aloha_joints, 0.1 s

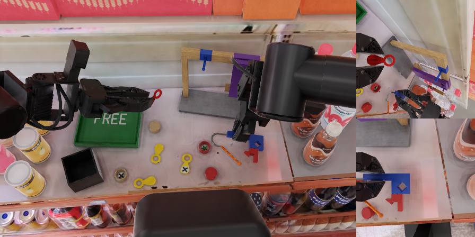R joints 62 -140 -76 -117 110 -70 -36, 399 -115 58, -1 16 -99, -100 8 3, 14. L joints 71 107 70 -115 93 26 -25, 462 112 120, 27 -83 -49, -85 -45 28, 21. Camera 1 -2 852, 49 4 -87, 2 -100 -4
[1.234, 1.860, 1.225, -2.012, 1.632, 0.461, -0.429, 0.20, 1.087, -2.448, -1.323, -2.035, 1.923, -1.221, -0.626, 0.14]

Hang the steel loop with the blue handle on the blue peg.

[1.319, 1.828, 1.199, -1.911, 1.523, 0.227, -0.770, 0.07, 1.152, -2.437, -1.452, -1.903, 1.421, -1.330, -0.173, 0.00]
